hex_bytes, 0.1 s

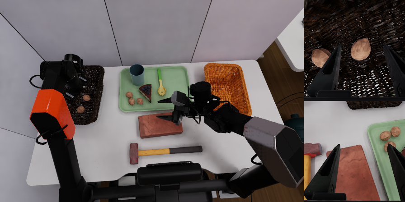R 32 596 241, -95 30 12, 13 0 99, 59. L -342 685 361, -22 96 15, 46 -3 89, 54. Camera 766, 0 91 42, 100 0 0

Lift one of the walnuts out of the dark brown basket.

80080080080080080059C7C78088418387E874F691
